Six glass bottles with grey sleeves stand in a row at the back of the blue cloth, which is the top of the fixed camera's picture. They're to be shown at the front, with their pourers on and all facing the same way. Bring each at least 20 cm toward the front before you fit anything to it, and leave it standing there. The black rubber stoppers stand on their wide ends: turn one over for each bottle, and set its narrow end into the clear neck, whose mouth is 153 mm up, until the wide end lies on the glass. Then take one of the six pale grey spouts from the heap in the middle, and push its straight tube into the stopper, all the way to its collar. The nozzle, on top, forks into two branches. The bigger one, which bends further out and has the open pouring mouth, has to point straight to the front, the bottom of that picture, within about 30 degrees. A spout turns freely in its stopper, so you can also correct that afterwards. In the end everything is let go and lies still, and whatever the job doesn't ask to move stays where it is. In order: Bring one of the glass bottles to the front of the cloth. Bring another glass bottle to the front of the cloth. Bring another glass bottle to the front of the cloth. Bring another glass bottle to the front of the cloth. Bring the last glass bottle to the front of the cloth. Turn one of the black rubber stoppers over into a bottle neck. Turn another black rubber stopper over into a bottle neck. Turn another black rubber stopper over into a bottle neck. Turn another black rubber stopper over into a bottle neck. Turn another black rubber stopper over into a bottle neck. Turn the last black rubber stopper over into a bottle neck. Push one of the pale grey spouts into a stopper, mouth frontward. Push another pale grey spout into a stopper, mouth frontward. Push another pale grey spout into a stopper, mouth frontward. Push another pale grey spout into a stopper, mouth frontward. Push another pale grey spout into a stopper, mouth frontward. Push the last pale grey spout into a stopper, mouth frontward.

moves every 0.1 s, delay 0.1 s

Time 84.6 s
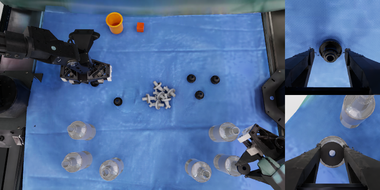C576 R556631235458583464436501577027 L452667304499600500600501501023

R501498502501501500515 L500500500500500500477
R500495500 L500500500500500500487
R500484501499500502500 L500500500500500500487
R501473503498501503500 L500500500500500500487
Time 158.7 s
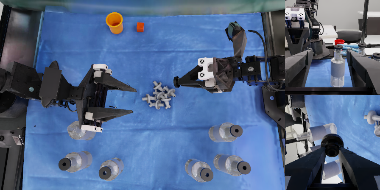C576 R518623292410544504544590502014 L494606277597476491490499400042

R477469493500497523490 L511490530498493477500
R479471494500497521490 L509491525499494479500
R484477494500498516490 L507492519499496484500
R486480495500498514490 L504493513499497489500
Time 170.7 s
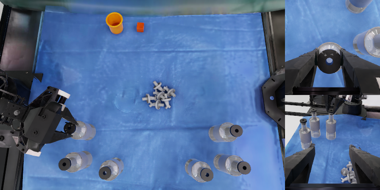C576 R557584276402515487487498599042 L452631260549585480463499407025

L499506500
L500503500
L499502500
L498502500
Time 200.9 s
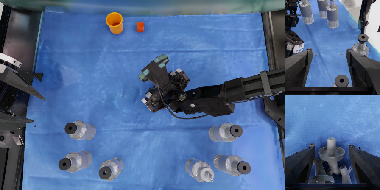C576 R506665302468582547574491566042 L447595267589534468464506407042

R500500500500500500460
R500499501500500500470
R500499501500500500470
R501501501500500500470
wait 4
R499500500
R498499501
R494495504
R490493506
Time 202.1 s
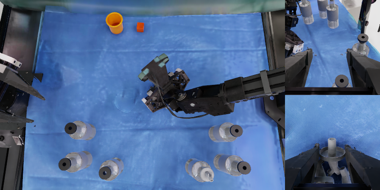C576 R505665302468583547574491566031 L447595267589534468464506407042

R488484506
R489479505
R492467503
R493455501
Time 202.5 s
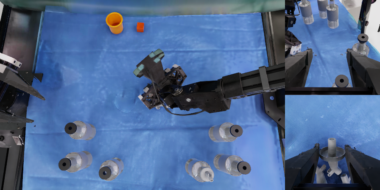C576 R503660304470583547574489566031 L447595267589534468464506407042

R495456500
R496463499
R496477499
R496485499
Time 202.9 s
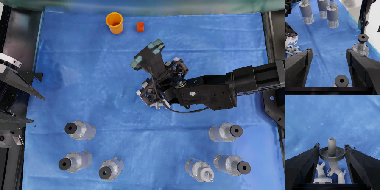C576 R502650304470583547574490566031 L447595267589534468464506407042

R496490499
R496491499
R495492499
R495492499
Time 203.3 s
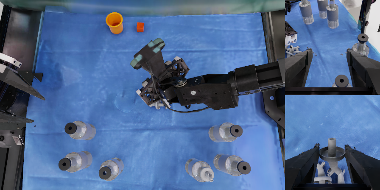C576 R502649304470583547575490566031 L447595267589534468464505407042

R497494499
R498496499
hold
hold
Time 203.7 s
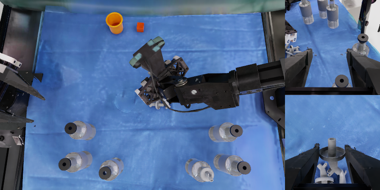C576 R501647304468583547575491566031 L447595267589534468464505407042

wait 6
R496495496493503503490
R491490493487507507490
R486485491483509510490
R485485491482510510490
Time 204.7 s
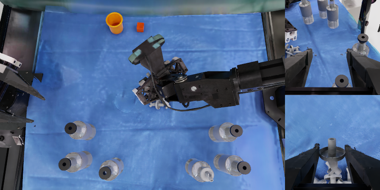C576 R498644301465586537579506561031 L447595267589534468464505407042

R485485491481510510490
R484484490481509510490
R483484490481509510490
R483483490480509510490
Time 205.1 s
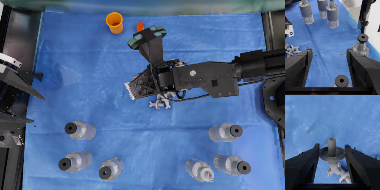C576 R494640298460589523583525549031 L447595267589534468464505407042

R483484490480509510490
R482485490480509510490
R482485489480508510490
R481485489480508509490
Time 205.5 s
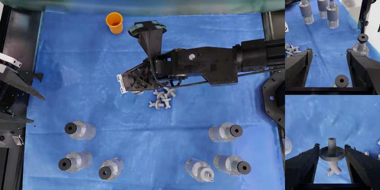C576 R489636293453588506584543532031 L447595267589534468464505407042

R482486490480508509490
R481486490480509509490
R481489490480509508490
R481490489480509507490
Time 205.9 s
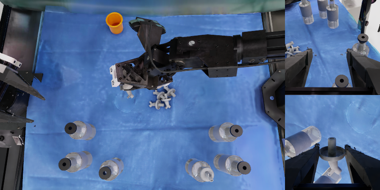C576 R483630289444582491581557512031 L447595267589534468464505407042

R480493490479508507490
R480495490479508506490
R480495491479509506490
R480495490479509506490
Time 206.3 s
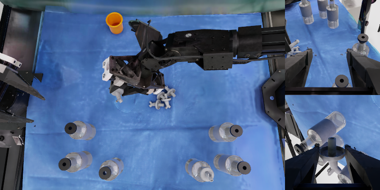C576 R476625284435572475576564487031 L447595267589534468464505407042

R479495490479509506490
R479496490479509505490
R479496490479510504490
R479496489479510504490
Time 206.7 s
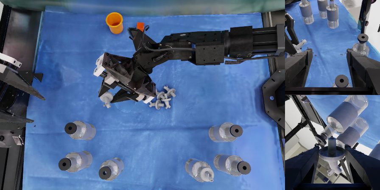C576 R471623280429562467570563466031 L447595267589534468464505407042

R479497488479510504490
R479498487478509504490
R479498485478509503490
R479499483478509503490
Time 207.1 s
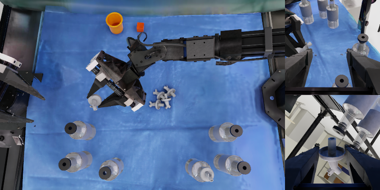C576 R464620277422549462562554443031 L447595267589534468464505407042

R479500482479508502490
R479500482479509502490
R479501482478509501490
R479501483478509501490
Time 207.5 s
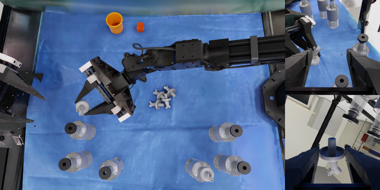C576 R457618271416537460553539425031 L447595267589534468464505407042

R479501483478509501490
R479502483478509501490
R479504483478509500490
R480504483479509499490
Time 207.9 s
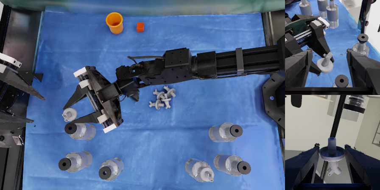C576 R451618266411526462544519412031 L447595267589534468464505407042

R486504487485506499490
R491508489489504499490
R494511491491503499490
R496514492492503499490
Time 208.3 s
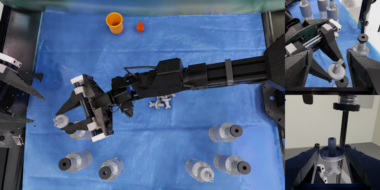C576 R447619263409521464538506408031 L447595267589534468464505407042

R497511491493502499490
R499512493495501499490
R501513494497500499490
R503514494
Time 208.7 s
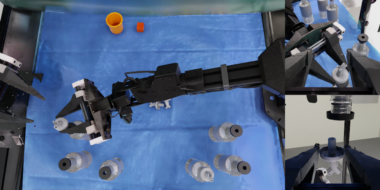C576 R446621262408519465536502407031 L447595267589534468464505407042

R504518494
R504516494498500498490
R503514495498500498490
R503512495498500498490
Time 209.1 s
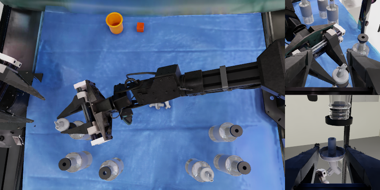C576 R446622261408518466535502406031 L447595267589534468464505407042

R502511496498500498490
R502511495498499497490
R503512496
R502508496
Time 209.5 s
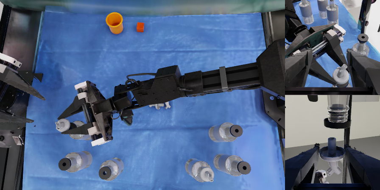C576 R447624261408519465536501407031 L447595267589534468464505407042

R501506497
R500503499
hold
hold
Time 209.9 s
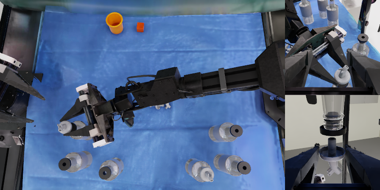C576 R447625260408520465536500407031 L447595267589534468464505407042

hold
R501503500
R503504500
R502505500
R501502500
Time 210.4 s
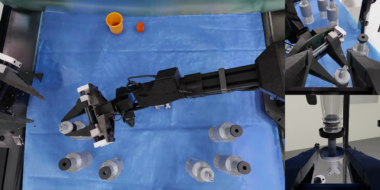C576 R448626260409520465536499407031 L447595267589534468464505407042

hold
hold
hold
hold
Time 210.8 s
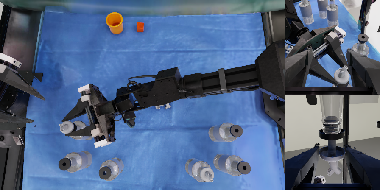C576 R448626260409520465536499407031 L447595267589534468464505407042

hold
R500500500
R500504500
R500507500
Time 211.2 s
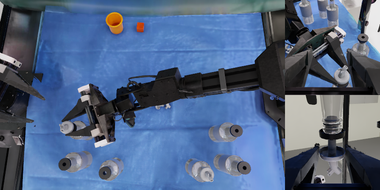C576 R448626260408519465536500407031 L447595267589534468464505407042

R500511500500501498490
R500507500
R500507499
R500509501500500500490
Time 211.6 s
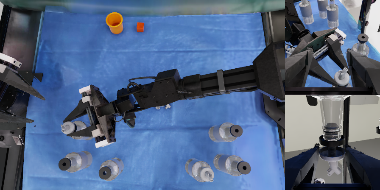C576 R448629260409520465535499406031 L447595267589534468464505407042

R500510500
R500508500500500501490
R500507501
R500508500
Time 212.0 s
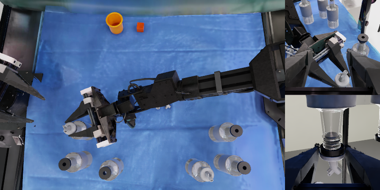C576 R448631260408520465536500407031 L447595267589534468464505407042

R500508500
R500505500
R500504500
R500504500
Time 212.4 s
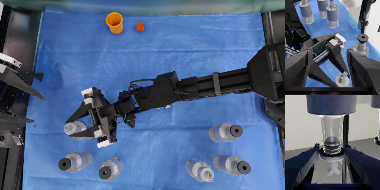C576 R448632260408519465536500407031 L447595267589534468464505407042

R500504500
R500504500
R501504500
R501503500
R501503500
R500502500
R500503500
R500500500
R500500500
hold
R500499500
R500498500
R500497502
R500495502
R499495501
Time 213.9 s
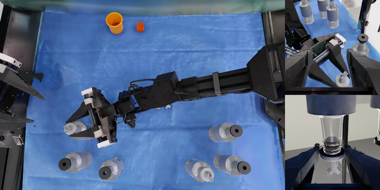C576 R448632260408519465536500407031 L447595267589534468464505407042

R499494501
R499494502
R499492502
R499491502
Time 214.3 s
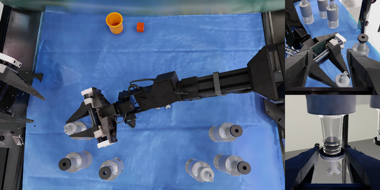C576 R448632260409520465536499407031 L447595267589534468464505407042

R499491502
R498490502
R498490502
R498489502
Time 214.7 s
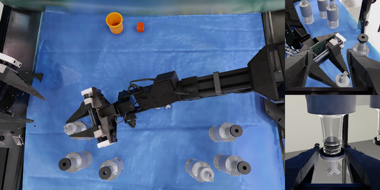C576 R448632260409521465536499407031 L447595267589534468464505407042

R498490502
R499489502500501502514
R499488502499501502513
R499486502499500502511
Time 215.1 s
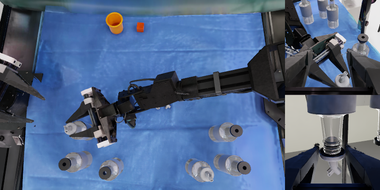C576 R448633260409521465535500406041 L447595267589534468464505407042

R500486502
R505477504
R510468508
R517462512503499504500
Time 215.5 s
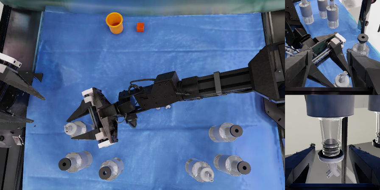C576 R449632260409522464537499407042 L447595267589534468464505407042

R522461517507497505500
R526474522512494505500
R527486524515492505500
R528494524517490505500
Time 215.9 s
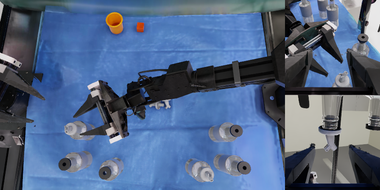C576 R458628264412525460544512411042 L447595267589534468464505407042

R528497522518489505500
R529498521518488505500
R529499521517487505500
R530499521517486505500
